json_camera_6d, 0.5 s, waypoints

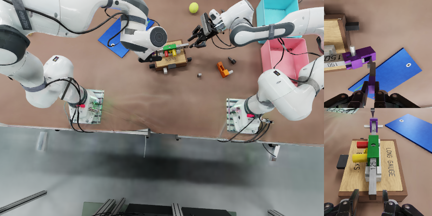R 179 -408 1010, -70 26 66, -17 -96 20, 41. L -104 -361 916, -25 -27 93, -96 16 -22, 12. Camera 1035, 0 -22 -98
{"right": {"position": [0.179, -0.408, 1.010], "rotation": [-0.690, -0.028, -0.723, -0.172, -0.964, 0.201], "gripper": 0.041}, "left": {"position": [-0.104, -0.361, 0.916], "rotation": [0.086, 0.951, 0.298, -0.963, 0.156, -0.218], "gripper": 0.012}}

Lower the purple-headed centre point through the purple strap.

{"right": {"position": [0.179, -0.408, 1.010], "rotation": [-0.692, -0.021, -0.721, -0.175, -0.965, 0.196], "gripper": 0.040}, "left": {"position": [-0.103, -0.361, 0.931], "rotation": [0.091, 0.944, 0.316, -0.962, 0.166, -0.218], "gripper": 0.000}}
